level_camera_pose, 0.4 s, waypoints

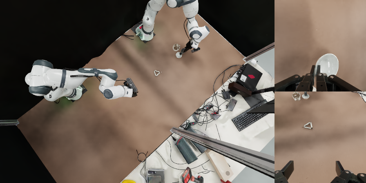R -19 1147 242, 50 82 29, 50 0 -87, 88. L 492 1390 686, -42 87 -26, -75 -49 -44, 7. Camera 1445, 0 98 18, 100 0 0
R495787311550582529550500413088 L623848421458587474425451456007

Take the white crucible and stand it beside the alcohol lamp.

L624850423458588476424452456000
